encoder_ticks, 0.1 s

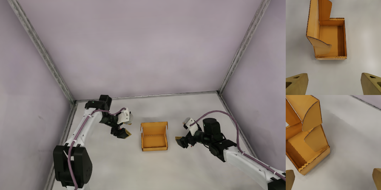R joints 13 77 40 1 -25 -21, 349 -154 146, 62 57 -55, 69 -72 4, 90. L joints -9 112 102 -75 45 81, 364 130 193, -6 -71 -70, -100 4 4, 59. Camera -41 63 884, 68 -2 -73, -7 -100 -3
2196,2929,2503,2059,1765,1814,90,1949,3326,3211,1192,2557,2965,59

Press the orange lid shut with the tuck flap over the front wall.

2161,3022,2600,1940,1619,1655,90,1967,3283,3094,1275,2584,2988,60
